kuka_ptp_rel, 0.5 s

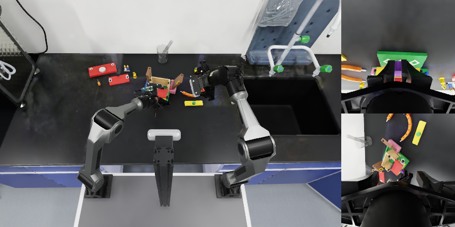R joints 13 89 -89 16 63 -100, 375 -157 307, 47 33 -82, -80 -25 -55, 76. L joints -35 122 -82 22 28 -43, 438 42 60, 50 -12 -86, 17 98 -4, 11. Camera -199 -12 1038, 50 -2 -87, -1 -100 2

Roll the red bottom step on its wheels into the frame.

R: GRIP(76.4)
L: PTP_REL {A1 -0.07, A2 0.12, A3 -0.09, A4 0.20, A5 -0.01, A6 -0.16}
L: GRIP(0.0)
